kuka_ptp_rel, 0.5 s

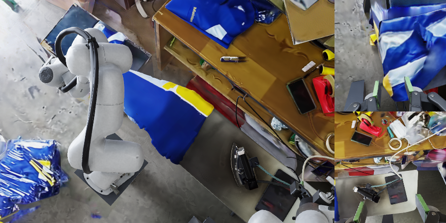R joints -2 -63 -7 -160 -4 126 -7, 354 -319 413, 49 0 -87, 4 -100 2, 88. L joints 38 65 28 -117 -104 145 59, 141 711 -204, 22 1 -98, 97 7 22, 47. Camera 82 64 1777, 12 10 -99, 66 -75 0

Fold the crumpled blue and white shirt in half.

L: PTP_REL {A1 1.52, A2 8.44, A3 -2.65, A4 6.70, A5 -5.89, A6 0.45, A7 3.98}
L: GRIP(34.9)
